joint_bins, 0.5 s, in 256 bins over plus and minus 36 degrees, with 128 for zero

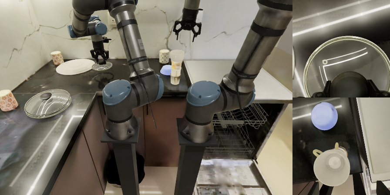R joints -72 -79 -107 -80 93 28, 442 -147 285, 4 8 -100, -17 -98 -8, 87. L joints -55 -120 -90 -60 90 48, 612 434 74, -1 0 -100, -23 -97 0, 59. Camera -560 5 579, 82 7 -57, 7 -100 -3

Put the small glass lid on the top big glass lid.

128 128 128 128 128 128 254 175 152 103 129 127 125 55
